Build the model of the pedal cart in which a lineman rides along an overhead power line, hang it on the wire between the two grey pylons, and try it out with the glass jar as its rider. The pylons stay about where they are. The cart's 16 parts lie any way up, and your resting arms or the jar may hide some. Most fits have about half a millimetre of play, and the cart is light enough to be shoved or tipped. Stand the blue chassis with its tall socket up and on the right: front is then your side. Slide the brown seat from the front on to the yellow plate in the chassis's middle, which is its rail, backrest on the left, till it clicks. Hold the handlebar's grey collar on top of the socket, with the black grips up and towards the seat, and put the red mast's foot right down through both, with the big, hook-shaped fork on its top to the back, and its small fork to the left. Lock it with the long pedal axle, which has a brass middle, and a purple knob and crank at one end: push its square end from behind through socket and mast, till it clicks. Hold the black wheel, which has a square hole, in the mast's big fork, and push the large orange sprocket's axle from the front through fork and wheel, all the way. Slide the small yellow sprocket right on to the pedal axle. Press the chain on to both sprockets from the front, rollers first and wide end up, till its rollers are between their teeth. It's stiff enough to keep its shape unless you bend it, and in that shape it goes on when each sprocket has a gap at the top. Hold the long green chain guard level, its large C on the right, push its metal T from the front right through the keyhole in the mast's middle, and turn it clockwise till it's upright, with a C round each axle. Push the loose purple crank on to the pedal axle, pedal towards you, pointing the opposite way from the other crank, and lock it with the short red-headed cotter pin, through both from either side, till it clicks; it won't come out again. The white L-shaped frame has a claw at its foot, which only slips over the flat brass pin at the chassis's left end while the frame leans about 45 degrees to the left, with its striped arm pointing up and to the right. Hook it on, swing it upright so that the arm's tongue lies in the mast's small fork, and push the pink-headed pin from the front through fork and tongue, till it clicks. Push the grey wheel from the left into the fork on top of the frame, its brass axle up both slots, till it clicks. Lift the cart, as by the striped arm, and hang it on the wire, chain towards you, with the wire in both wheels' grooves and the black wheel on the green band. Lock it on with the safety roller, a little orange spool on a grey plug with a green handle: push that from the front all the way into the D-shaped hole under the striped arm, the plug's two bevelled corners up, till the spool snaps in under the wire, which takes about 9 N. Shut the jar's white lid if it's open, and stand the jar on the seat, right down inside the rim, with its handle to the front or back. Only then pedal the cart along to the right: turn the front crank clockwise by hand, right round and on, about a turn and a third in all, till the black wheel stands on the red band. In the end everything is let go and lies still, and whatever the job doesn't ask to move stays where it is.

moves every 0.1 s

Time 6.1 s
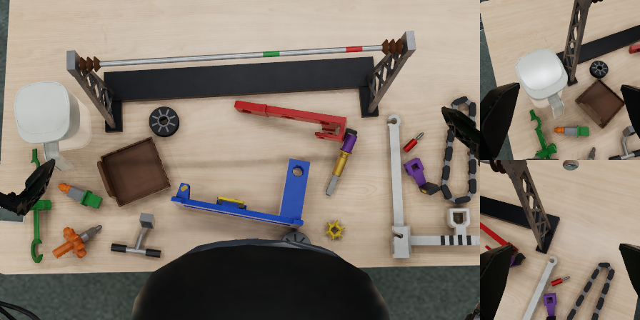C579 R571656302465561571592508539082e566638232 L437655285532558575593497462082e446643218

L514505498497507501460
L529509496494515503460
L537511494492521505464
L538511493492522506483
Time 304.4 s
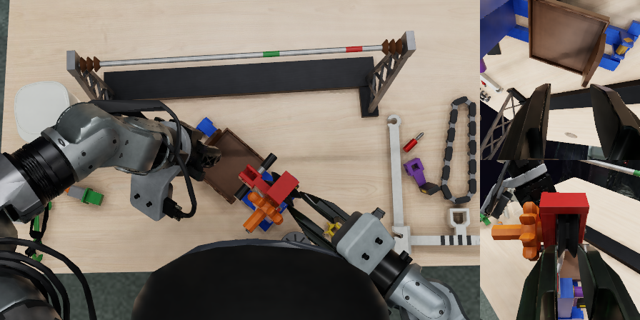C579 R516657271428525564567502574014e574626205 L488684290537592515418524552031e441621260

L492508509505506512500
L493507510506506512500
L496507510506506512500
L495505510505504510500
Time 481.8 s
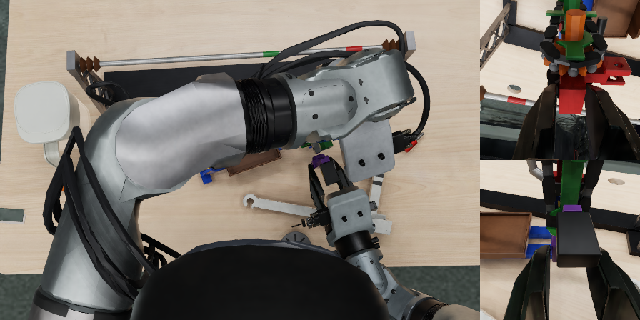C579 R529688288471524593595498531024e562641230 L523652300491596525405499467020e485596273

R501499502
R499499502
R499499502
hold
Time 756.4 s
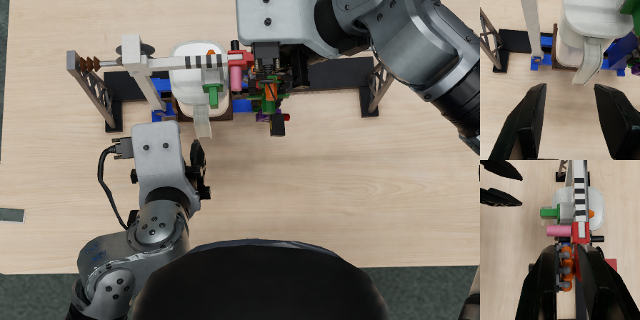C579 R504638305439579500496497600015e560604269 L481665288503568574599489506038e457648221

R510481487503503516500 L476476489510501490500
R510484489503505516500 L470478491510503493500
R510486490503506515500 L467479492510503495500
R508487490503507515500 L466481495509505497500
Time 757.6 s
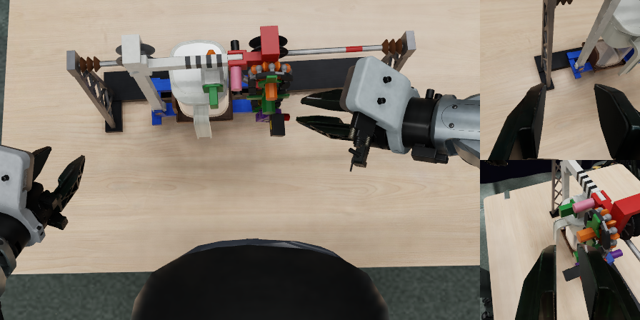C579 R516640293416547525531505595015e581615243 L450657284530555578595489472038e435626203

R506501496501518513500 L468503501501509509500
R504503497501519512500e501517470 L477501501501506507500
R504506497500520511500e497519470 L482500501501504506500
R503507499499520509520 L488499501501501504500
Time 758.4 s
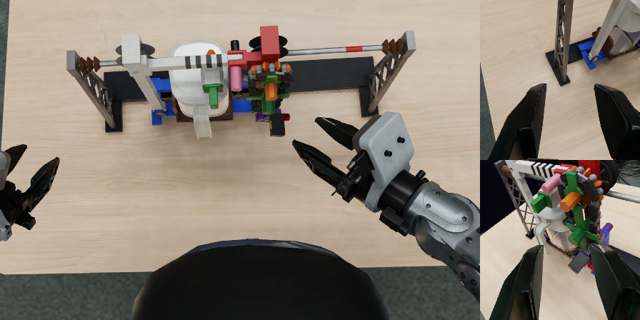C579 R519651290430532564571525566034e577628222 L442659284533558575592497462038e432623205

R498519498496520504500 L495497501
R497520499495520504500 L494497501
R497521499494521503500 L495497500
R496524500493521502500 L494497500
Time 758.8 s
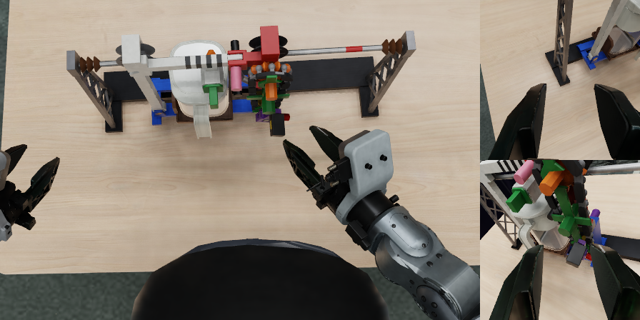C579 R517658290446533578584533544034e570635217 L442659284533558575592497462038e432623205

R496525499493520502500 L495497501
R497517498495513501500 L495497501
R497515498495511500500 L494497500
R496514499495511500500 L495497500
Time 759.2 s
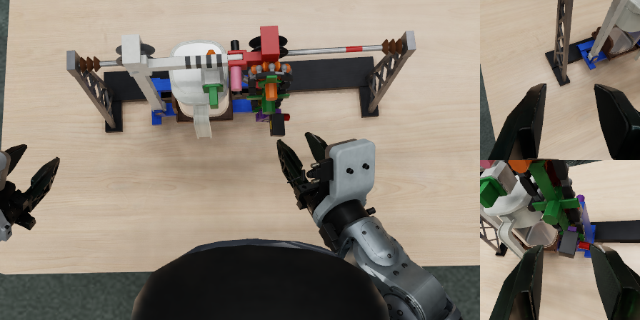C579 R517664291459537583589535528034e564639215 L442659284533558575592497462038e432623205

R494514499495511501500e477509493 L494497501
R495511499497509501500e481507494 L494497501
R497510499497507500500 L495497500
R497509498497506500500 L494497501
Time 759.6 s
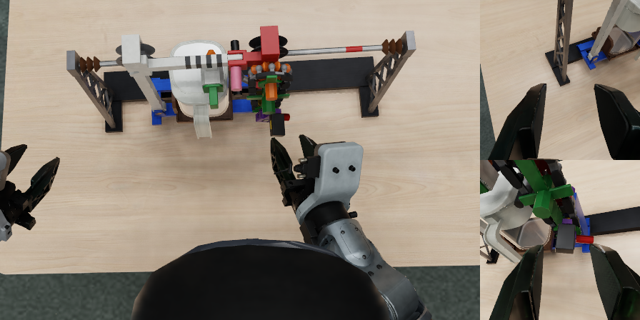C579 R516669292470541586592538514034e556642214 L442659284533558575592497462038e432623205

R496508498497506500500 L494497501
R495505499498505500500 L494497500
R496504499499504500500 L495497501
R496503498499503501500 L494497501
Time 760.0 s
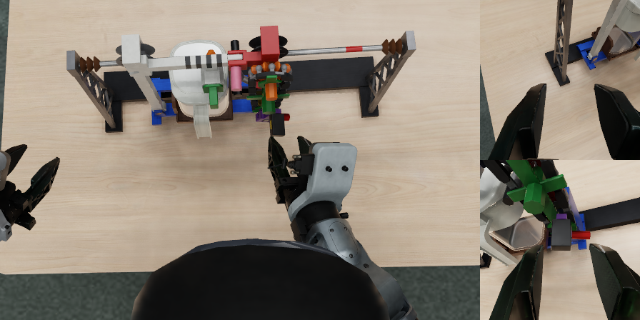C579 R515671292476544587592538507034e553643214 L442659284533558575592497461038e432623205

R496502498 L494497500
R496500498 L494497500
R496499497 L494497501
R496498497 L494497501
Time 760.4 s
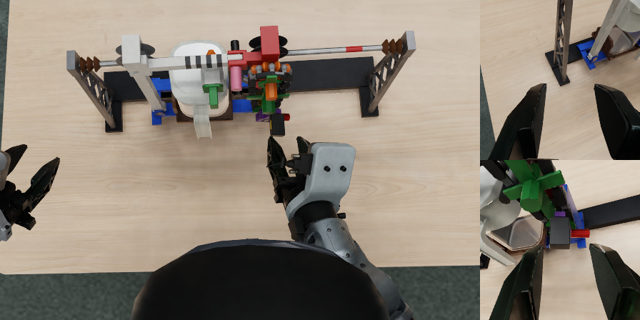C579 R515672292476544587592538506034e553643214 L442659284533558575592497461038e432623205

R496498497 L494497501
R497498497 L494497501
R497498497 L494497501
R498498498 L495497500
R498498498 L497499500
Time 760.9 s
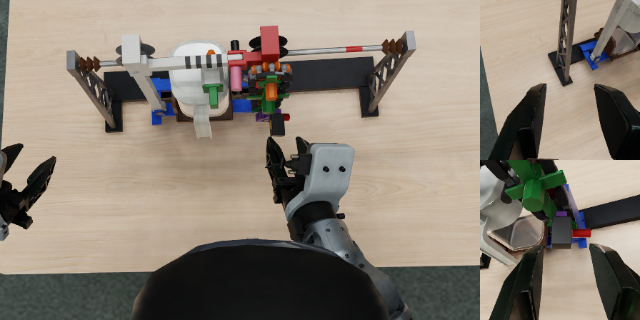C579 R515672292476544587592538506034e552643214 L441658284532557575593498462038e432623205

R498498498
R498498498
R498498498
R498499498
R499499498
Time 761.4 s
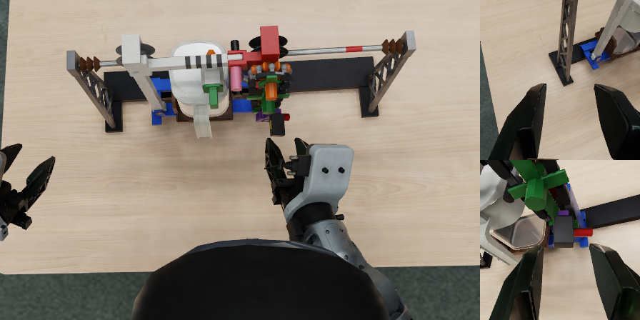C579 R514672292476544586592538506034e552643214 L441658284532558575593498462038e432623205

hold
hold
hold
hold
R498502505499501500500
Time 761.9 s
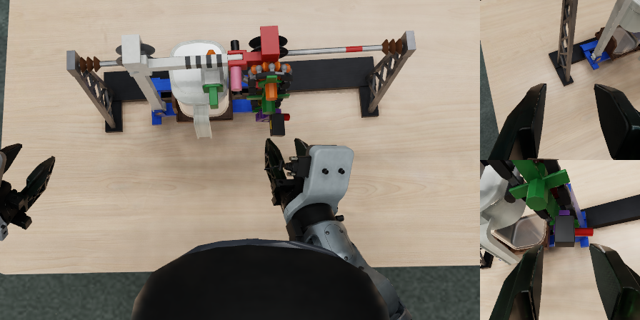C579 R514671292476544587592539506034e552643214 L441658284532558575593498462038e432623205

R496504509
R496507510
R498508508497501500500
R498507507
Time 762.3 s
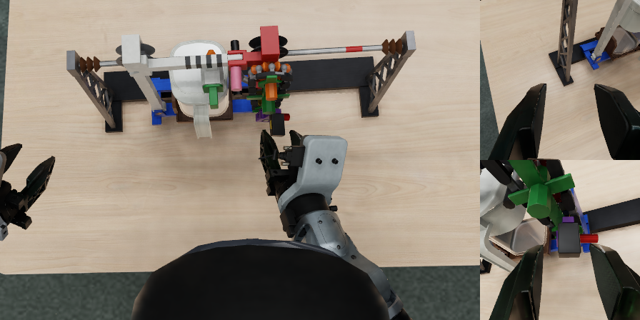C579 R513672295477544587592539505034e550644217 L441658284532558575593498462038e432623205

R498506507
R499507507
R499505506
R499504506
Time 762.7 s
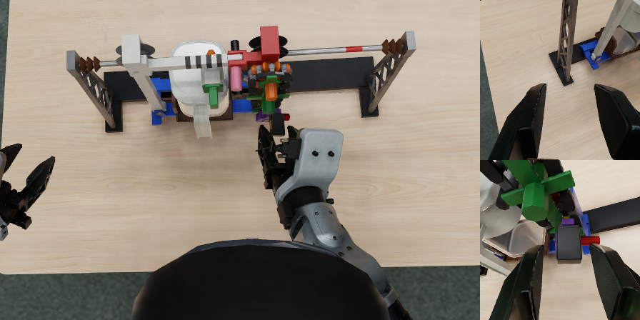C579 R512674296477545586592538504034e549645219 L441658284532558575593498462038e432623205

R499502504
R499501503
R499500502500500500465
R499500502500500500465
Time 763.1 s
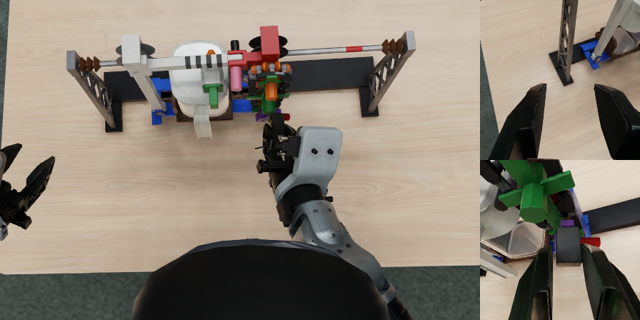C579 R512674297477546586592538504019e549645219 L441658284532558575593498462038e432623205

R500500501500500501480
R499500501500500501483
R499500501500500501483
R500501501500500500483
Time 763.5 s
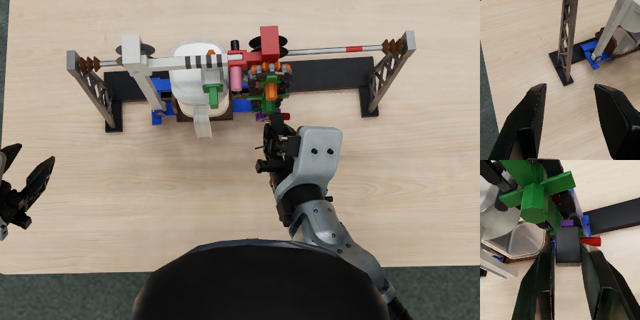C579 R512674297477545586592539504017e549645219 L441658284532558575593498462038e432623205

hold
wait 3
R502501501
R505502501
R509505501
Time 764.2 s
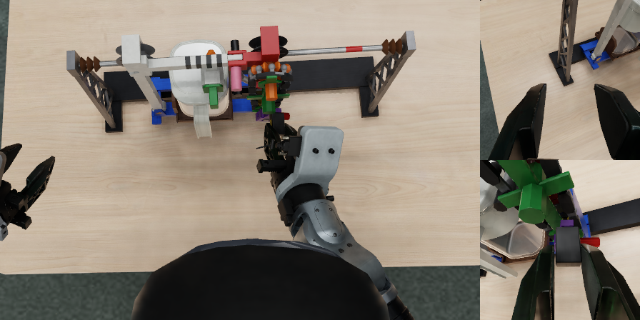C579 R512674297476545586592539505017e549645219 L441658284532558575593498462038e432623205

R513507501
R516510501
R517512501
R515514501
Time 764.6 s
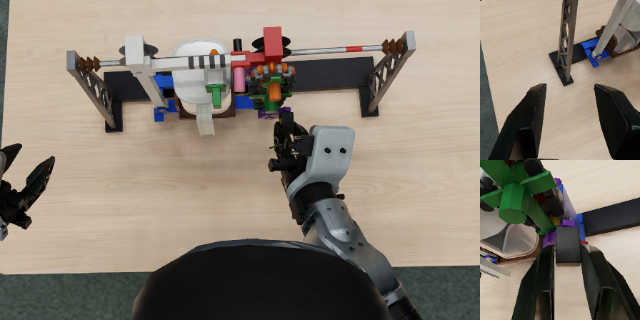C579 R516677298476544587592540505017e551645219 L441658284532558575593498462038e432623205

R514516500
R512517499
R511518498
R508519497
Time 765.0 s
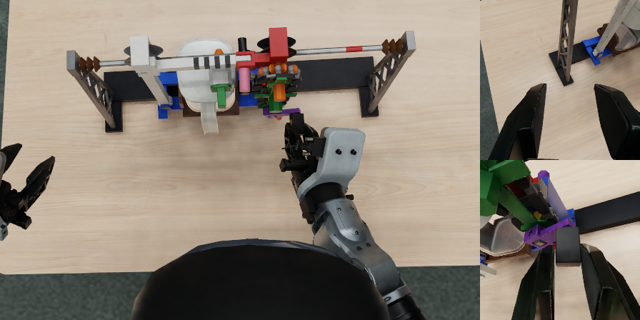C579 R519680299477543587591540504017e551645219 L441658284532558575593498462038e432623205

R505519497
R501517498499498499490
R500516499
R497513499
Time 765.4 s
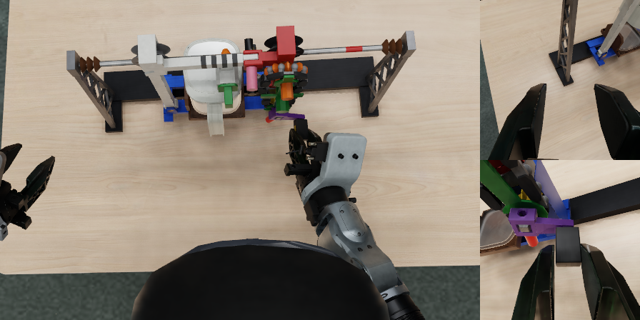C579 R521686298477545587592539504017e551645220 L441658284532558575593498462038e432623205

R496512499
R494511499
R492510498
R492508498
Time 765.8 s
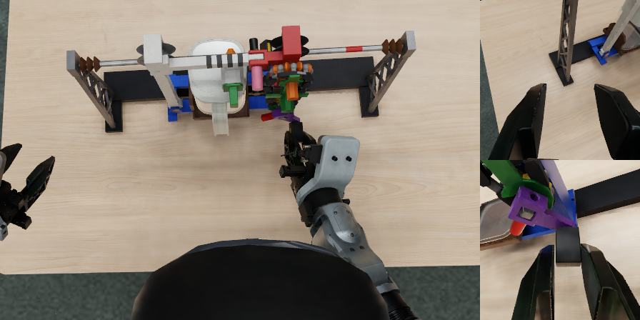C579 R520690298477545587592539504017e548645221 L441658284532558575593498462038e432623205

R491506498
R490504498
R489503498
R488500498
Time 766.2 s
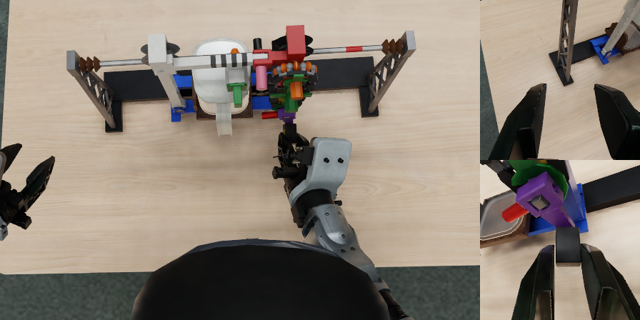C579 R518691298478545587592539504017e546646222 L441658284532558575593498462038e432623205

R488498499
R488495499
R487493499
R487490499
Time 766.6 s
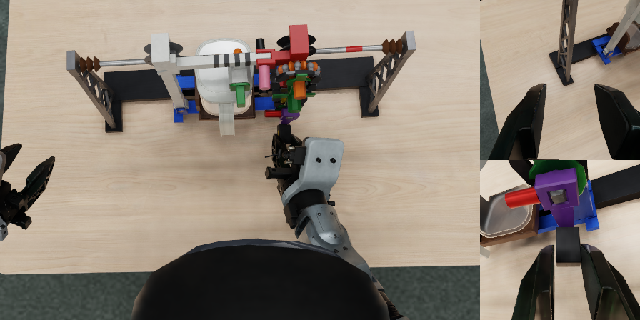C579 R515690297478546586592538503017e546646222 L441658284532558575593498462038e432623205

R488488499
R491486500
R494485501
R497484501
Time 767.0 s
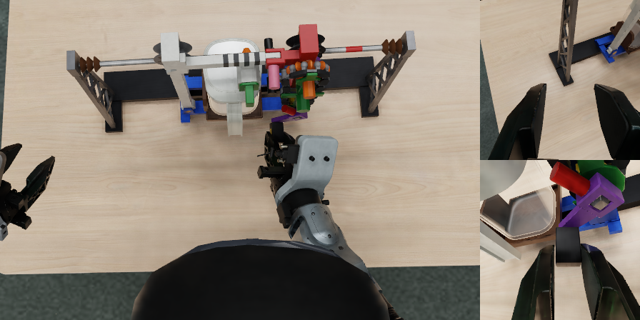C579 R513686297477546586592538504017e546646221 L441658284532558575593498462038e432623205

R499485500
R501487500
R502488501
R501491501e499500496
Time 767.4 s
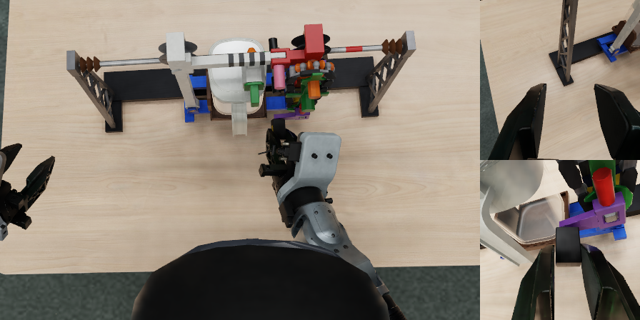C579 R513683297477545586592538505017e547645220 L441658284532558575593498462038e432623205

R501493500e498500496
R500495500
R500496501
R500497501
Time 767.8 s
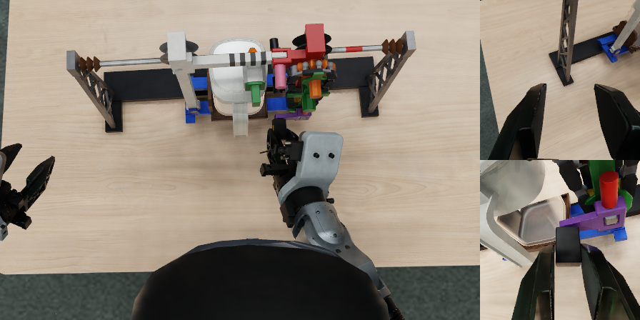C579 R514682297477546586592539504017e547645219 L441658284532558575593498462038e432623205

R499498501
R499498501
R499498501
R499498501
R499498500
R499498500
R499498500
hold
hold
R499498500
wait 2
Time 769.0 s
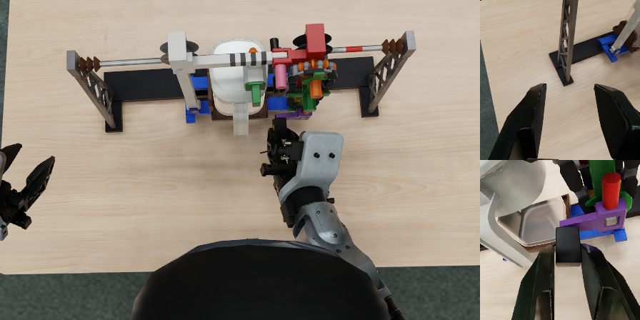C579 R514681297477545586592538505017e547645219 L441658284532558575593498462038e432623205

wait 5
R501499501
R503497501
R506493501
R508490501
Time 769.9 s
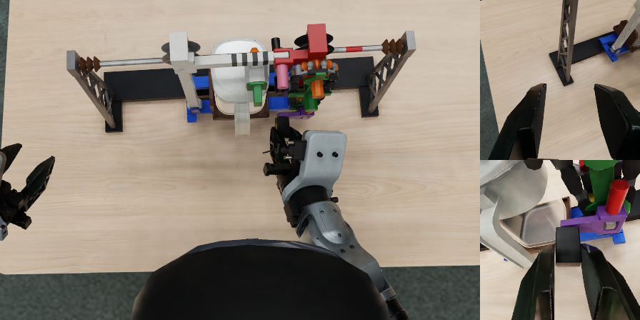C579 R515680297476545586592538506017e548645219 L441658284532558575593498462038e432623205

R511489501
R513489501
R515489502
R517491502
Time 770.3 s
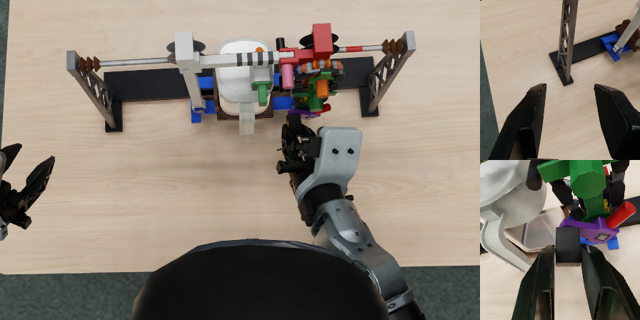C579 R519676298475545586592538506017e552644218 L441658284532558575593498462038e432623205

R519493502
R520494502500501500490
R522496503
R523498503
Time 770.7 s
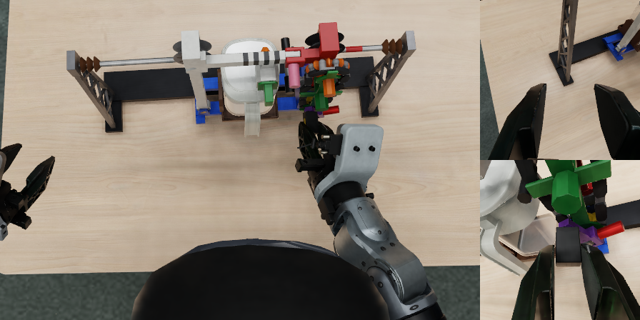C579 R524674298475545586592538507017e555643217 L441658284532558575593498462038e432623205

R523500503
R524502503499503500490
R524505503499503500490
R524508503499503500490
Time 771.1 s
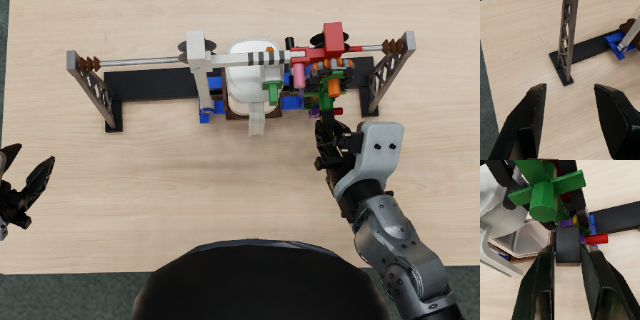C579 R529674299473544586592539508017e558642217 L441658284532558575593498462038e432623205

R525511503499504499490
R525513502499504499490
R523515501499503499490
R522517500498503498490
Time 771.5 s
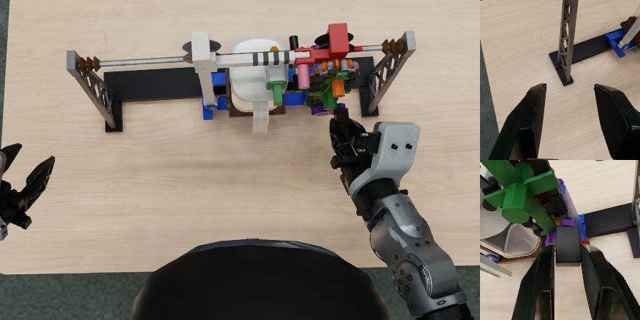C579 R534676300474542587591540508017e559642217 L441658284532558575593498462038e432623205

R520520499497503498490
R518521499497503498490
R515522498497502498490
R512523498496502498490
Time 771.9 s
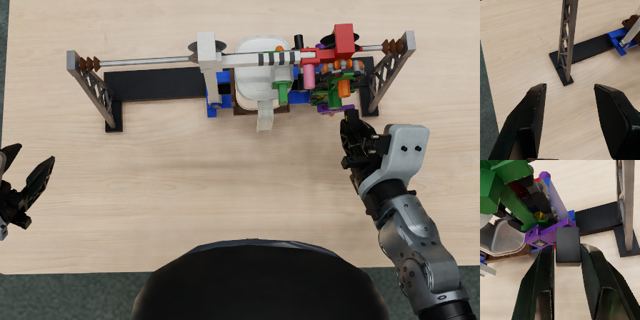C579 R539681300475542587592539507017e559642218 L441658284532558575593498462038e432623205

R508523497496502499490
R505522496496501499490
R502520496497501499490
R500518497
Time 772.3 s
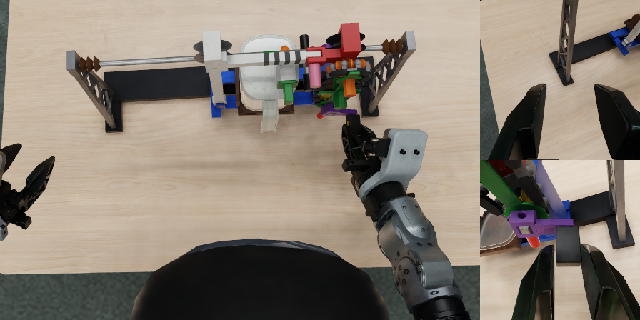C579 R540686300477543587592539505017e558643219 L441658284532558575593498462038e432623205

R497515497
R496513498
R496510498
R495508499
